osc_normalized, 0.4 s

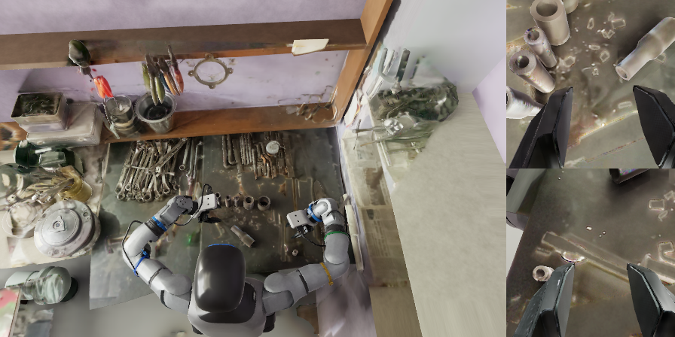R 231 -208 83, -23 59 -78, 93 36 0, 40. L 292 49 89, 8 -75 -66, -99 -11 0, 45. Camera -105 -47 1119, 49 -2 -87, -1 -100 2

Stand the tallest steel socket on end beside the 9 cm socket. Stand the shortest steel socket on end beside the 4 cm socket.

[-0.094, -0.077, -0.040, 0.024, 0.005, 0.003, 0.03, -0.068, -0.120, -0.017, 0.178, -0.015, -0.364, -0.32]
